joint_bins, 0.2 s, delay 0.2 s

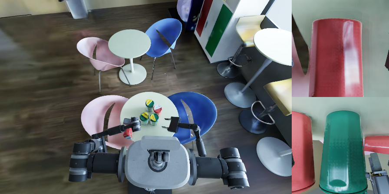R joints -95 81 85 -95 69 68 101, 445 -106 74, 28 84 -46, -95 31 0, 80. L joints -107 -85 163 -109 -2 117 -66, 411 214 96, 22 21 -95, -7 -97 -23, 80. Camera -128 49 1456, 53 2 -85, 4 -100 0

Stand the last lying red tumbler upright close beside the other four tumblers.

128 128 128 128 128 128 128 255 138 126 120 132 138 122 137 255
